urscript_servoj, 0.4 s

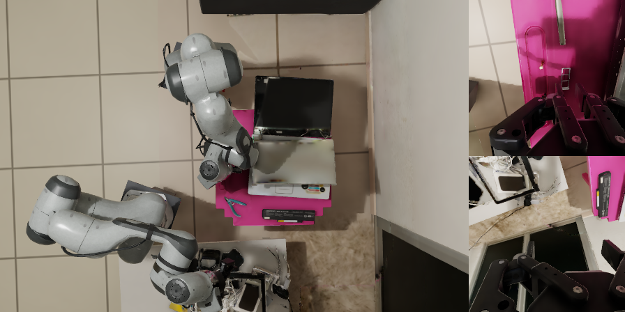R joints -4 -63 -7 -161 -2 125 -7, 345 -361 393, 47 2 -88, 0 100 2, 87. L joints -60 3 4 -158 37 161 -16, 221 -19 50, 20 6 -98, 94 26 21, 22. Camera 183 36 2012, 2 0 -100, 94 33 2
servoj([-0.0755, -1.1043, -0.1198, -2.8032, -0.0317, 2.1767, -0.1232]) # right
rq_move(1) # right
servoj([-1.0488, 0.0488, 0.0716, -2.7589, 0.6493, 2.8084, -0.2789]) # left
rq_move(192) # left

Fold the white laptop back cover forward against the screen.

servoj([-1.0765, -0.2809, 0.1252, -2.8826, 0.3069, 2.5682, 0.1011]) # left
